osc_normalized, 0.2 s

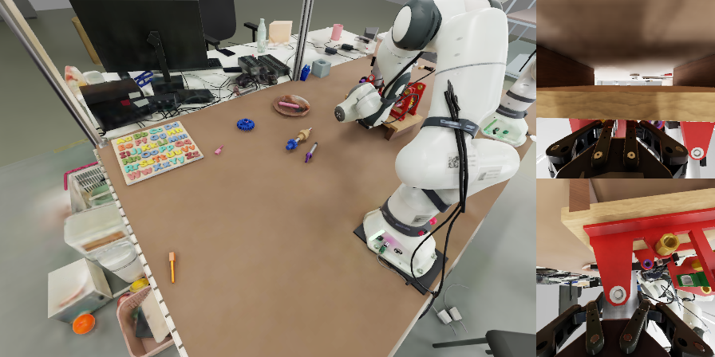R 526 -103 192, 6 94 -35, -99 11 13, 65. L 390 -48 120, -12 -99 -8, 99 -12 -1, 19. Camera 4 1086 669, 47 -45 -76, -62 -78 7

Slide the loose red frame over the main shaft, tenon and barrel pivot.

[0.007, 0.004, 0.000, 0.012, 0.093, 0.003, 0.44, 0.000, 0.000, 0.000, 0.000, 0.000, 0.000, 0.99]
